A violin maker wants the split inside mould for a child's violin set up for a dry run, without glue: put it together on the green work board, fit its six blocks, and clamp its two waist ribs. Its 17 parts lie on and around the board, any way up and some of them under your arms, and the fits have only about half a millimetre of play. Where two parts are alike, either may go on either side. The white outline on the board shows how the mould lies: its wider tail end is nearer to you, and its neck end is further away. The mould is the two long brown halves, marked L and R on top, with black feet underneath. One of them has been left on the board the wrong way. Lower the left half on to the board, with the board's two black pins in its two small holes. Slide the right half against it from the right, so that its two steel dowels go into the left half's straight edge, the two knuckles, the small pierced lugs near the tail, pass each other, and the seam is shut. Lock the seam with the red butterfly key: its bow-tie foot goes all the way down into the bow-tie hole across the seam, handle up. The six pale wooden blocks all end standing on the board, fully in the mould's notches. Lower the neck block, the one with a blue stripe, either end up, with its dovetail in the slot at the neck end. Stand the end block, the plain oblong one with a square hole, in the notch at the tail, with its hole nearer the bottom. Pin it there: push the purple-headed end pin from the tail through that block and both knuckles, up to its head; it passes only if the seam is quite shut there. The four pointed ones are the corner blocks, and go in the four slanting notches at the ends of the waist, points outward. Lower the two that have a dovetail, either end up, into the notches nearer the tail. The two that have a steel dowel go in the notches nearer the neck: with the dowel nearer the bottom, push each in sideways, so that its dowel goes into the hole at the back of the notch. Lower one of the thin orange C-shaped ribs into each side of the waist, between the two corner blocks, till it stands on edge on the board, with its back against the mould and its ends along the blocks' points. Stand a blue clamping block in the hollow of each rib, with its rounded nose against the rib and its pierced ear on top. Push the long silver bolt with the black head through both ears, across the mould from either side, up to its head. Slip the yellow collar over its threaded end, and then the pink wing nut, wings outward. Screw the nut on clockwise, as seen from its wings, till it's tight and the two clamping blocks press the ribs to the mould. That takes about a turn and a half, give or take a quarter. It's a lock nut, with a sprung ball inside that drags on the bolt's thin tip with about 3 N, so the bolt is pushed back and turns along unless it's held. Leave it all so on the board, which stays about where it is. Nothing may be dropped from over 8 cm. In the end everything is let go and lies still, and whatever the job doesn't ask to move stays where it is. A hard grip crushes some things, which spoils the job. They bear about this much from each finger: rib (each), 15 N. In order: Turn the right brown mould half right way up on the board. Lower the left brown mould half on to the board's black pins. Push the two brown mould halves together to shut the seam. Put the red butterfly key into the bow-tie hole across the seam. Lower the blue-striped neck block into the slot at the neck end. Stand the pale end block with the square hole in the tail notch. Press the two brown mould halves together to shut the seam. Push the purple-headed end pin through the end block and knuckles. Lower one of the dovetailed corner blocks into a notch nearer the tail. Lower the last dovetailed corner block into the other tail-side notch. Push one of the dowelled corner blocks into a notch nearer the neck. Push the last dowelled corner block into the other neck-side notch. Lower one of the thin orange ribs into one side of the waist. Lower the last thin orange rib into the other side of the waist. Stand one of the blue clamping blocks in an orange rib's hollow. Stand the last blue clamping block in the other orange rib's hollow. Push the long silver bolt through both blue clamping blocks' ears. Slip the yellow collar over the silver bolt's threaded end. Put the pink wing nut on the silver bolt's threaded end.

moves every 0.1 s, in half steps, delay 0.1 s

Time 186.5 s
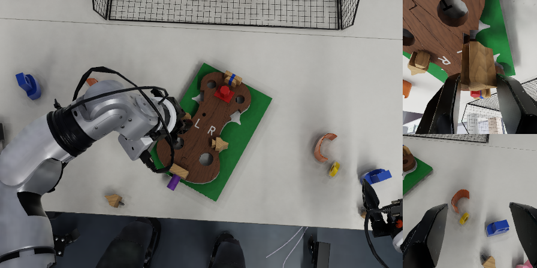C577 R568666273489550586599501512059e554614203 L489686303533592522442501582030e439642274

L490520502494498510490e507484503
L490516502e496486501
L492514500
L499512494
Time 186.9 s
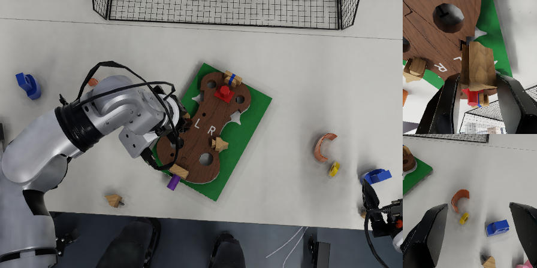C577 R568666273489550586599501512059e554614203 L488688303530593521441500581030e442640275

L503508495
L503506497
L505504497
L503504497500500500490
